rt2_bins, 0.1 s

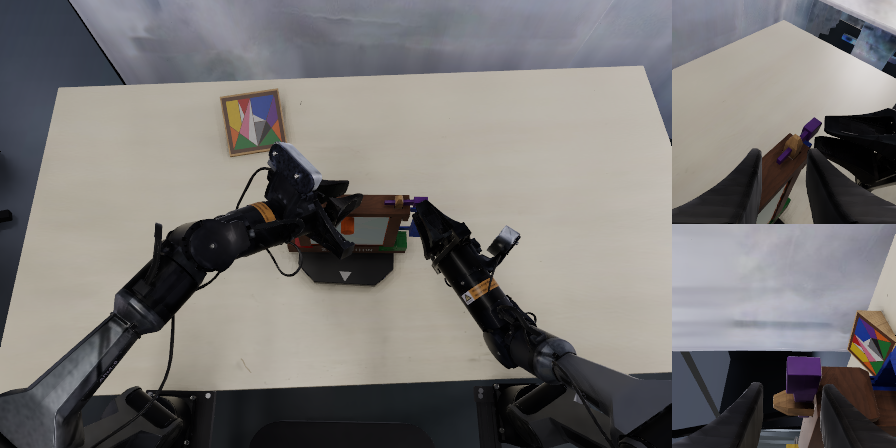R 289 -134 231, 88 47 -1, -1 0 -100, 29. L 286 -12 319, 49 -76 -44, -78 -60 16, 22. Camera 7 6 907, 37 0 -93, -3 -100 -1

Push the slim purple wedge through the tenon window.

0 127 127 131 125 128 127 176 139 139 138 120 135 139 198
